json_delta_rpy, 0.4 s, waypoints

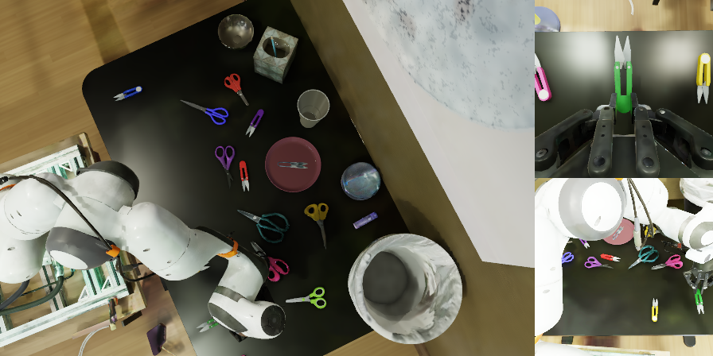R 334 -421 103, -45 1 -89, -3 100 3, 20. Camera 559 -240 1414, 4 12 -99, 93 -37 -1

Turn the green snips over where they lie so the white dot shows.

{"arm": {"position": {"x": -16.5, "y": 6.2, "z": 18.7}, "rotation": {"roll": 22.6, "pitch": 3.9, "yaw": 33.3}, "grip": 0.00}}
